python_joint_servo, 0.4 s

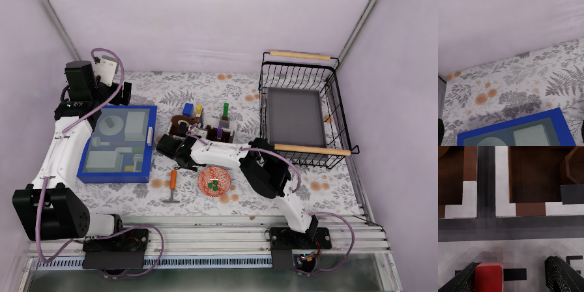R joints 62 127 96 -49 35 72, 308 46 60, 57 -16 -81, -25 -97 2, 44. L joints 3 78 71 -22 6 16, 427 306 307, 88 -7 -47, -18 -97 -19, 94. Camera -165 8 937, 50 -4 -87, -2 -100 4
right.servo_j([1.074, 2.222, 1.679, -0.852, 0.614, 1.253])
right.gripper.move(0.044)
left.servo_j([0.052, 1.367, 1.248, -0.375, 0.112, 0.281])
left.gripper.move(0.094)

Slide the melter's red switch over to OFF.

right.servo_j([1.058, 2.144, 1.595, -0.829, 0.581, 1.225])
